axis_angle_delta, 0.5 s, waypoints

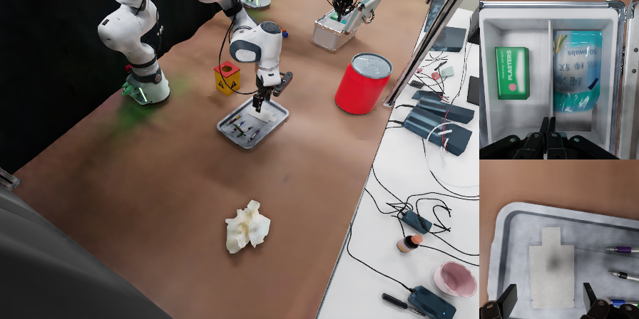R 497 -365 61, 0 0 -100, -3 -100 0, 79. L 569 382 125, 0 1 -100, 98 -21 0, 2. Camera 841 -1129 868, -29 48 -83, 86 52 0

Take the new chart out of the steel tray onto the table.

right position: 0.2 0.0 -4.1; rotation: -0.70 0.72 -0.05 0.3; gripper: 8.0
left position: -0.9 2.8 7.4; rotation: -0.82 0.57 0.05 0.2; gripper: 0.0
